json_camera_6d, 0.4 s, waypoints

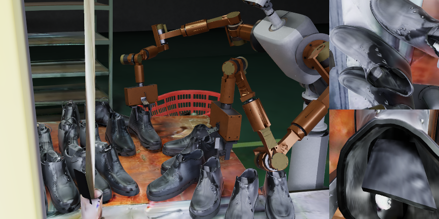R -104 34 2105, 8 98 18, -89 15 -42, 63. L 192 137 1441, -5 95 32, -25 -32 92, 84. Camera 847, 0 -94 -33
{"right": {"position": [-0.104, 0.034, 2.105], "rotation": [0.442, 0.127, -0.888, -0.894, 0.151, -0.423], "gripper": 0.063}, "left": {"position": [0.192, 0.137, 1.441], "rotation": [-0.967, 0.037, -0.251, -0.250, -0.317, 0.915], "gripper": 0.084}}

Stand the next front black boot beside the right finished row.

{"right": {"position": [-0.104, 0.048, 2.112], "rotation": [0.436, 0.131, -0.890, -0.897, 0.149, -0.417], "gripper": 0.084}, "left": {"position": [0.192, 0.137, 1.441], "rotation": [-0.967, 0.038, -0.251, -0.250, -0.317, 0.915], "gripper": 0.084}}
